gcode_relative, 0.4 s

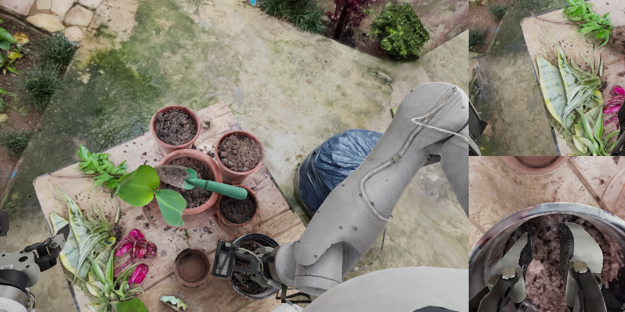R 229 1 85, 28 34 -90, 77 -63 0, 24. L 452 345 229, 79 -23 -58, -27 -96 1, 121. Camera 191 177 890, 32 -33 -89, -47 -87 15

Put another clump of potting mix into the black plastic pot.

T1 G91 G1 X-2.9 Y-18.7 Z52.5 A-0.5 B0.9 C-4.5 S24.7
